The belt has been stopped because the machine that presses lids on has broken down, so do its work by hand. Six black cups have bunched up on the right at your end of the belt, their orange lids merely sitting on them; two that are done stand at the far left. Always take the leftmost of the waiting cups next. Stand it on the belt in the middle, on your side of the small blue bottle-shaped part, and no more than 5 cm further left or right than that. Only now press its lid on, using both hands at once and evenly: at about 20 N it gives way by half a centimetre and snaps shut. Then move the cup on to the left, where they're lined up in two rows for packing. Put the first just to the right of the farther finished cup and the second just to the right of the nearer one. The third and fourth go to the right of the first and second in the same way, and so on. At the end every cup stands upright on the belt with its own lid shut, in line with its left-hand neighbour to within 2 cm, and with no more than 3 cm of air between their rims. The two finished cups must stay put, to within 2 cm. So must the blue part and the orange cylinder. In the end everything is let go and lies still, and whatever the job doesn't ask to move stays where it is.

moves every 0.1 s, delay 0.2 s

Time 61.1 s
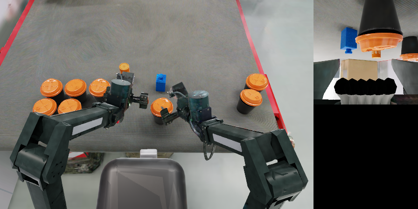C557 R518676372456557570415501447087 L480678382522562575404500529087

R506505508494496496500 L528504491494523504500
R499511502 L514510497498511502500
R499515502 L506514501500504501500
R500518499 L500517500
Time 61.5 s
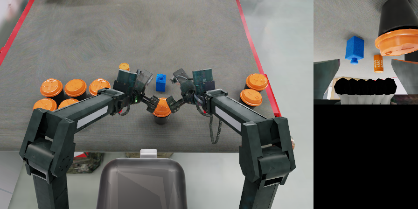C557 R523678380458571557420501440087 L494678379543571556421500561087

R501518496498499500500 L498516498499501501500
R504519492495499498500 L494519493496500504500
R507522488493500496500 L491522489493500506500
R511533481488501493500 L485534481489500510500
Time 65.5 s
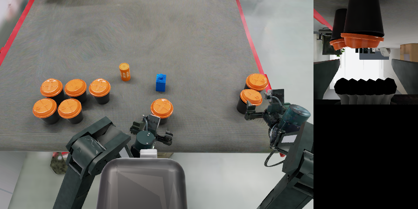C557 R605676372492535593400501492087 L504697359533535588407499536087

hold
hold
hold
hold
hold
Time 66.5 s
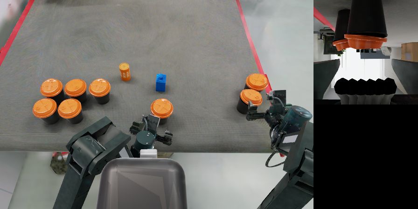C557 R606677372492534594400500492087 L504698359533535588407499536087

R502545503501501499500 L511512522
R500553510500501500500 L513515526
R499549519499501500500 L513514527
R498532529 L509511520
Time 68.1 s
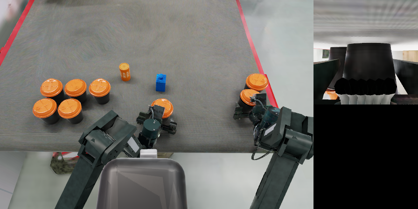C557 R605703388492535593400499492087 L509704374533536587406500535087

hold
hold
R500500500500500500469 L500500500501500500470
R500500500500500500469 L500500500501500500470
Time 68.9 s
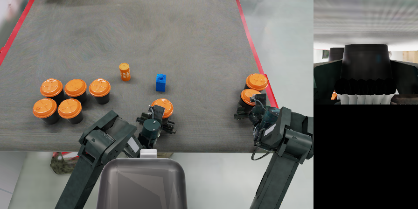C557 R605703388492535593400499491067 L509704374533535588407499536067

R500501500
R500502499 L500501500
R499495499499500500490 L499495500
R499489499 L497489500499499501490
R486484499500499500490 L484483501500496500490
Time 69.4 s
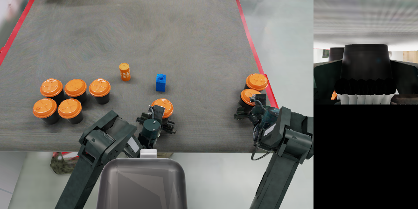C557 R605703388492535593400500492067 L509704374533535587407499536067

R475478500503498499490 L471479503503492498490
R453482499504496499490 L449487505503487498490
R440486497504495499490 L435491505502485498490
R432490495503494500490 L428494504501484498490
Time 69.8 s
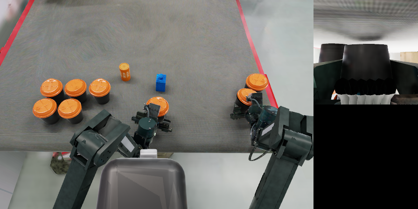C557 R597700386490537592401499490067 L502699373528536589405499531067

R433490495503494500490 L428493503502484498490
R434489495503494500490 L430494502502484499490
R433490495503494500490 L430494503502484499490
R433490495503494501490 L430494503502484499490
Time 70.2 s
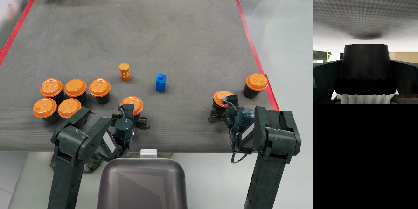C557 R570700382482537591402500480067 L474699373510536593401499511067

R433492495503495501490 L430495502502485499490
R433492494502495501490 L446499502502488499490
R433493494502495501490 L461503502502491499490
R434494494502494501490 L482509501502496499490
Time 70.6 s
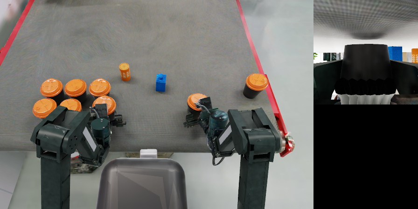C557 R542700378472537588405500470067 L446699373490535593401499489067

R435495494502494501490 L493513500
R448498496502496501490 L500509500500500499490
R460500498503497501490 L500504501
R481505502
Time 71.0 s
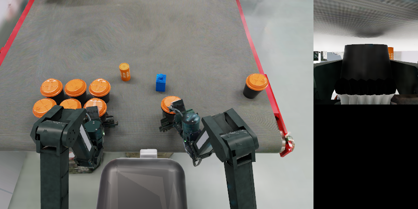C557 R515699375463536586408500460067 L439704373484535592401499484067

R493509503502500501490
R501506503
R502502502501501501490
R502502501
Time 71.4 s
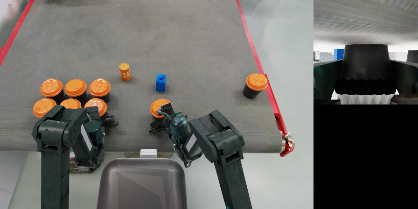C557 R507703374461535585410501457067 L439704374485534593401499484067

R502502501
R502502501
R503502500
R503502500
R502502500
R502502500
R502501500
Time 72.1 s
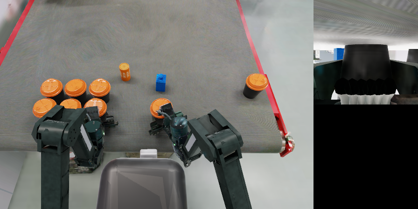C557 R507703374460534585409501458067 L439704374485535593401500484067

R502501500
R502501500
R502501500
R502501500
R502501500
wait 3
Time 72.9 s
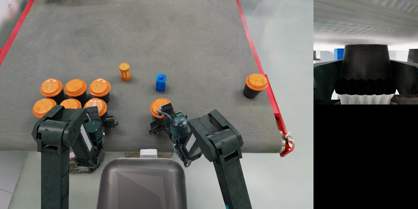C557 R507703374461534585409500458067 L439704374485535593401500484067

hold
R500501500499500500521 L500500499500500501522
R500501500499500500521 L500500499500500501522
R498498501501499501514 L501499501500500500515
R494491502504498502500 L501496502
R494492502503498502500 L501497501
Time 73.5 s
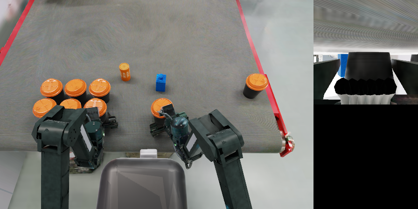C557 R509706374463538585408501460086 L439705373485536592401499484086

R495494501 L501497501
R496496500 L500497501
R499493496 L500494497502500500500
R502490492502500501500 L499492492502499500500
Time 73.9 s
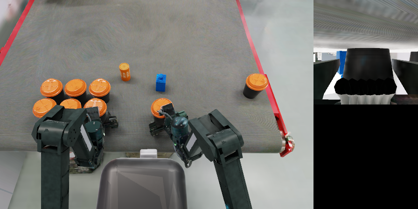C557 R508705374462536585409501459087 L439705373485536592401499484087

R509486479 L502489478
R514484468 L504488466499499500500
R513483473500500500500 L504479471498500500500
R509483481498500499500 L503470481497500501500
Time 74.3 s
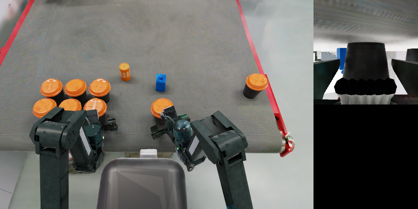C557 R510702368461535585409500458087 L440702367484535592401499484087

R504469490497500499500 L502458491497500501500
R502456495497499499500 L502452495496501500500
R501459500494496497500 L513465501494507500500
R503473501489494495500 L526483504491513500500
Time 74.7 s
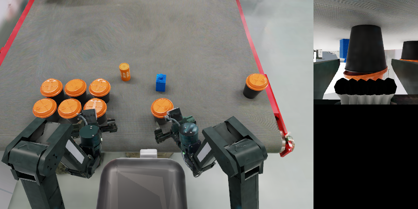C557 R513690362461536585409500458087 L441686361485535592401499485087

R515493514478489489500 L548501509485523501500
R523504525471484485500 L562505514482529501500
R526507529473485485500 L569507515481533503500
R521508525477487486500 L570508514481533504500
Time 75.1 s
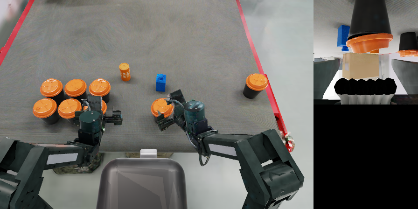C557 R515677368456550575414501449087 L453677365502545589400499503087

R512507514486492492500 L569507514482533506500
R507504505494497496500 L567507514482533507500
R501503500 L554505512486527507500
R500500502 L542503509491521506500
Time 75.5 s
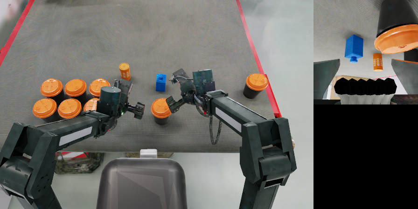C557 R522678379457570557421501439087 L480677374534563570410499543087

R500506502500500501500 L523508506496511503500
R501513501 L510512504499505501500
R501517499 L502516501
R502516498499500500500 L501515500499501500500
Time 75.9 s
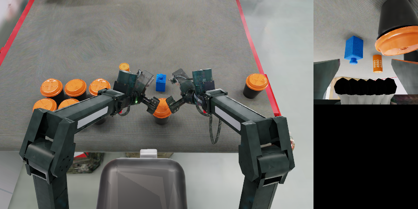C557 R522679380457571556421501439087 L494679378543571556422499562087

R504517494496500498500 L496517495497500503500
R507519490493501496500 L492520490494500505500
R511530482489501493500 L487531482490500508500
R515541474485502491500 L482543474485500512500
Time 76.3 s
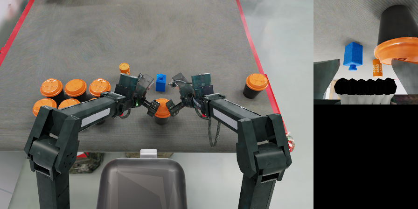C557 R522684379457571556421500439087 L494683378543571555422499562087

R516544473484502490500 L481546473484500512500
R517545472483502490500 L481546473484500512500
R516543473484502491500 L482543474486500512500
R516541473485502491500 L482542474486500512500
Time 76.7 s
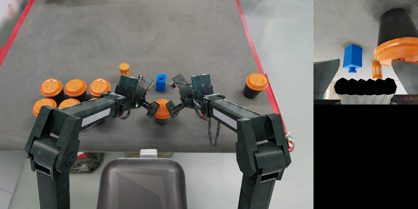C557 R523685379457572555421500439087 L494685378543573554422500562087

R516541473485502490500 L482542474486500512500
R516541473485502490500 L482542474486500512500
R516541473485502490500 L482542474486500512500
R516541473485502490500 L482542474486500512500
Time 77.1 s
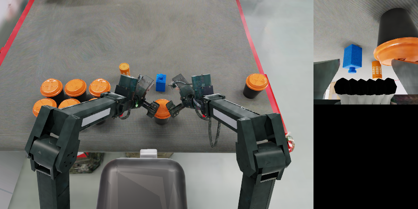C557 R523685379457572555421499438087 L494685378543573554422500562087

R516541473484502490500 L482542474486500512500
R516541473484502490500 L482542474486500512500
R516541473485502490500 L482542474486500512500
R516541473485502490500 L482542474486500512500
R516541473485502490500 L482542474486500512500
R509523484491502495500 L491522486492500506500
R502504495497501499500 L500503497498500500500
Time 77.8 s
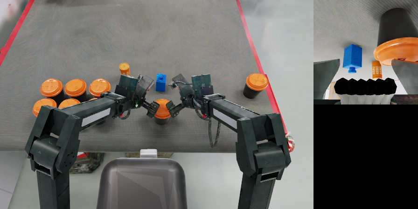C557 R523685379457572555421499438087 L494685378543573554422500562087

R501491498498501500500 L502491502501499499500
R500477500499500500500 L503479506504498497500
R513475505503502502500 L507475499512492492500
R526477510508504504500 L512474491519486487500
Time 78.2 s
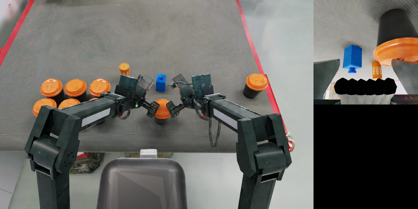C557 R523684378457573554421499439087 L493684378543572554421500562087

R550490511508508505500 L519483471524481484500
R563495511508510505500 L520487459527477482500
R570495512509512505500 L518503465523482485500
R569494511509512505500 L514516476518488489500
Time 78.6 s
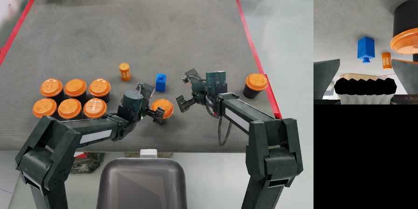C557 R536678381458566563416500445087 L498680368539552576412498547087

R569494511510512505500 L504534490509494495500
R569495511510512505500 L502542497503498497500
R570498510509512505500 L502534504500500499500
R570498510509511505500 L504523507499501501500
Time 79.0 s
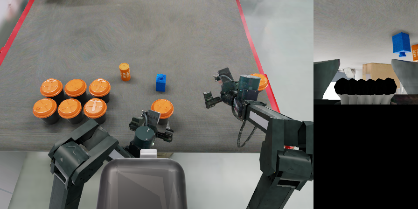C557 R564677386467556576408501460087 L504691359534535587407499536087

R570497510509511504500 L509513520
R570497511510512503500 L512514529
R568497510510512503500 L511515530
R568498509509512502500 L510515527
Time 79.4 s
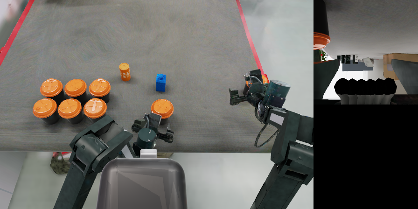C557 R592677390479545587403500476087 L506699364533535588407499536087

R552499507506509502500 L506510517499500501500
R536500505504506501500 L503506508
R516501503502502501500 L501503502
R506501500 L501503501
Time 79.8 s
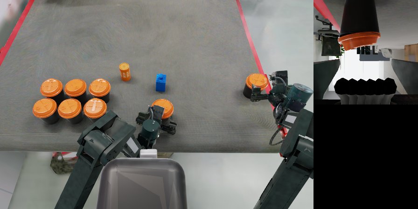C557 R616677393491536593400501491087 L509703373533535588406499535087

L500503500
L500503500
L500503500
L500503500
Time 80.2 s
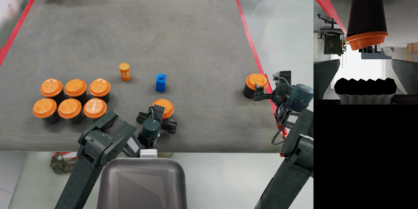C557 R618677394492535593400501492087 L509703374533535588406499535087

L500503500
L500502500
hold
hold
hold
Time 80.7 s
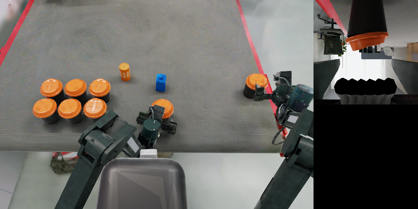C557 R618677394492535593400500492087 L509703374533536588406499535087

L500500500500500499469
L500500500500500499469
L500500500500500499482
L500500500500500499490
L500500500500500500490
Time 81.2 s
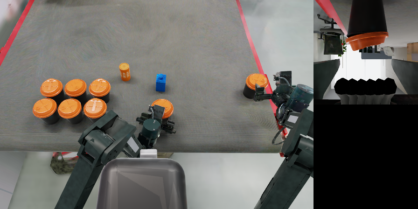C557 R618677394492535593400500492087 L509703374533535588407499536067

L500500500500500500490
R500505501 L500501499
R501508501501500499500
R502528502 L498495500499499500490
R502545503502501499500 L496490500499497500490
R500555510499501500500 L482486509499489500490
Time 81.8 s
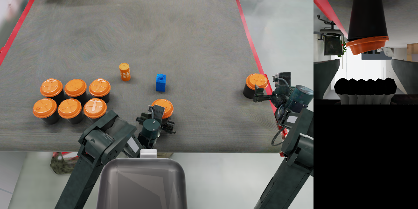C557 R619680394492535593400500492087 L509703374533535588407499536067

R498550519498502501500 L470485517501480500490
R497531529 L450490528501469501490
R497518533 L438495533500461501490
R498508528501500499500 L431498535500457501490
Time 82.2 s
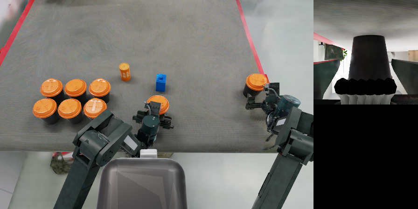C557 R618700399492537593400498492087 L502700377519536591402499521067

R498506521 L430502533500457501490
R499505511500500499500 L437503530500461501490
R500503504 L442502527500464501490
L463506518501476500490
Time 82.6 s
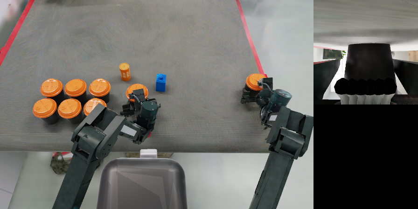C557 R617703409492535593400499491087 L478699391471536589405499470067

L480511510501486500490
L493514503500495501490
L498511500
L499504500
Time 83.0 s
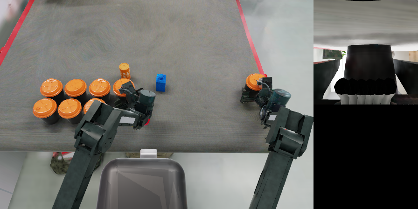C557 R617704409492535593400499491087 L465702398449535578416499445067

hold
L499502499
L499502499
L499502499
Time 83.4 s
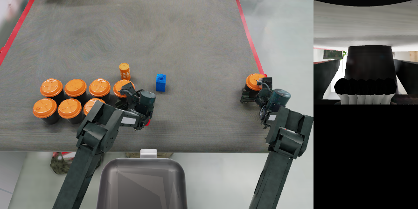C557 R618704409492535593400499492087 L465703399448534578417500444067

L500502499
L500502499
L500502499
L500502499
L500502499
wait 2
R500500500500500500469 L500501499499500500522
R500500500500500500469 L500501499499500500522
R500500500500500500482 L500499500500500500514
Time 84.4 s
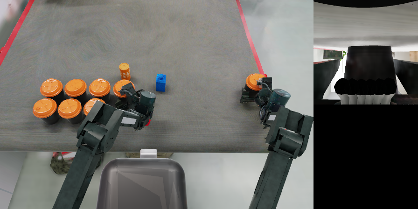C557 R617704409492535593400499492080 L465704398447534578417499444070

R500500500500500500490 L501494503
R500500500500500500491 L501494503
R499500500500500500491 L501495502
L500496501
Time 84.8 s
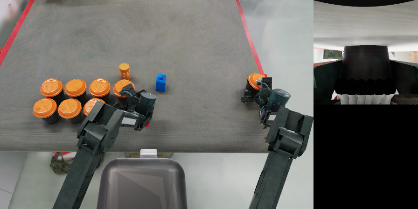C557 R617704409492535593400500492066 L465705398447536577417497444087

R500500500 L502495496501499500500
R499501500 L504494490500498500500
R499494499 L511490477
R499487499 L518487467
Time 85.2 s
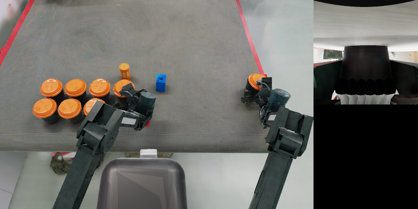C557 R617704409492535593400500492066 L465704397447535577417499444087

R486482497501499500490 L517482473
R475477495503498499490 L510480482499500501500
R454481491503496499490 L500465491
R441486486503495499490 L497451496498499502500
